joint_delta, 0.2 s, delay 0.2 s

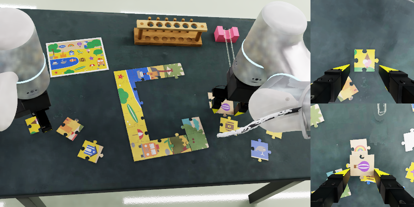R joints 53 -49 -37 117 -18 46 47, 564 -160 53, 0 0 -100, -14 -99 0, 57. L joints -18 -34 42 104 33 51 -123, 554 376 24, 0 0 -100, 91 41 0, 64. Camera 145 206 850, 48 -16 -86, -7 -99 15

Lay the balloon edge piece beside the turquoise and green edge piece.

R467461560483462505400494 L500500500500500500500501
